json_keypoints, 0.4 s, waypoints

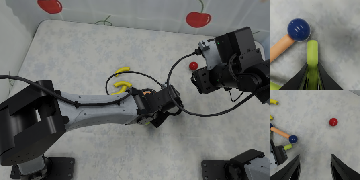R 267 -192 170, 44 19 -88, 40 -92 0, 52. L 206 -67 25, 32 -27 -91, -70 -71 -4, 16. Camera -11 2 696, 40 2 -92, 2 -100 -1
{"right": {"points": [213.9, -214.9, 275.5, 252.5, -158.9, 170.3, 281.5, -224.9, 170.5]}, "left": {"points": [167.9, -34.8, 134.1, 193.1, -79.6, 24.2, 218.5, -53.7, 25.5]}}

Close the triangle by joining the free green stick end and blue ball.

{"right": {"points": [243.0, -225.4, 298.3, 240.5, -171.4, 185.2, 294.5, -219.6, 184.2]}, "left": {"points": [147.2, -36.6, 152.5, 198.9, -69.8, 48.9, 213.0, -56.4, 53.5]}}
